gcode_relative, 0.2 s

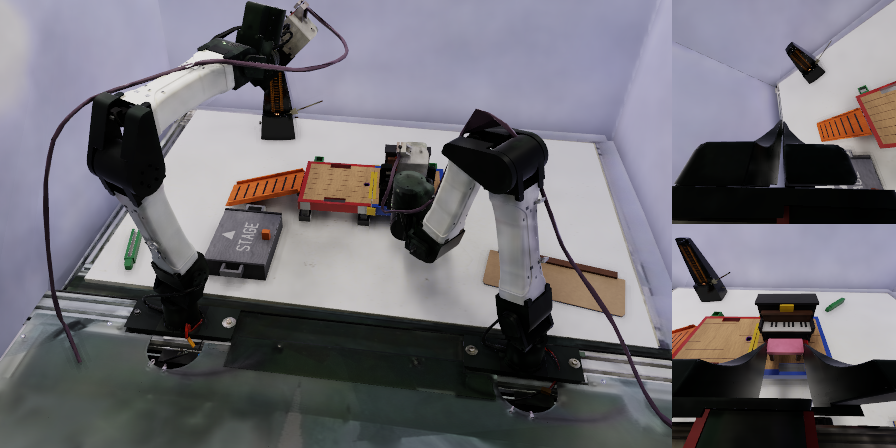R 353 -76 110, 100 5 1, 5 -100 0, 56. L 391 240 332, 93 14 -34, -14 -72 -68, 0. Camera -714 -79 863, 77 11 -63, 14 -99 0

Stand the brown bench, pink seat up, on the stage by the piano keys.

T1 G91 G1 X2.9 Y-0.9 Z-4.9 A0.0 B0.0 C0.0 S40.2
